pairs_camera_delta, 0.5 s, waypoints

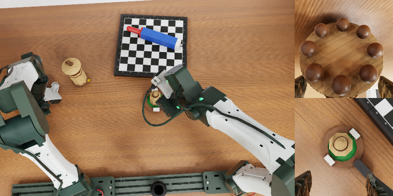R 60 -1 816, -35 -5 94, 70 -68 23, 58. L -424 53 896, -44 61 66, 62 74 -26, 78. Camera 895, -1 -33 -94

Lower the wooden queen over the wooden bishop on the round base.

R: position x=+0 y=+0 z=+0 rotation rx=-0.1 ry=+0.1 rz=+0.0 grip=+1 | L: position x=-8 y=+11 z=+10 rotation rx=-1.0 ry=+0.3 rz=+0.8
